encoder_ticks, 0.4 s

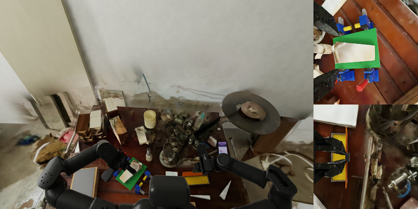R joints -100 -72 110 -129 -148 34 -64, 341 -224 97, 19 3 -98, 13 -99 0, 13. L joints -97 77 -92 -128 -44 -69 -48, 319 237 136, 19 -15 -97, 59 81 -1, 84. Camera -92 34 1226, 68 4 -74, 7 -100 1
913,1232,3296,578,367,2435,1315,13,941,2926,996,589,1551,1257,1504,84

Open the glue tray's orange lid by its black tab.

866,1212,3269,561,287,2463,1266,12,941,2926,996,589,1551,1257,1504,84
